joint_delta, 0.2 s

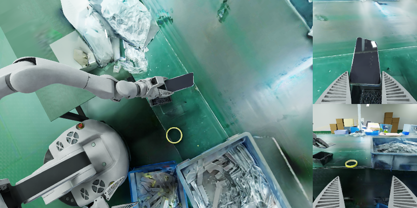R joints -127 4 8 -163 5 -17 6, 339 -260 170, 93 0 -38, -1 -100 -1, 119. L joints -58 16 146 -78 -148 1 21, 766 85 115, 67 -13 -73, -17 -99 1, 73. Camera 570 -110 1247, 8 13 -99, 86 -51 1

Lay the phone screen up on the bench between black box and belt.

L520476479561516551471459
